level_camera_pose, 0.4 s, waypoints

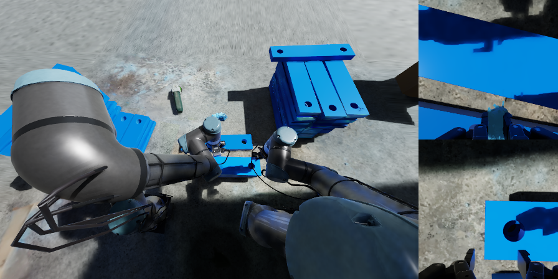R 254 776 214, 0 100 0, -100 0 3, 56. L -11 808 286, 0 100 0, -98 0 -20, 21. Camera 968, -4 91 40, 100 5 0
R563694303500600500400500503056 L497702322500600500402500480021

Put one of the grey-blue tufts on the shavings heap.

L510712370500600500402500481011
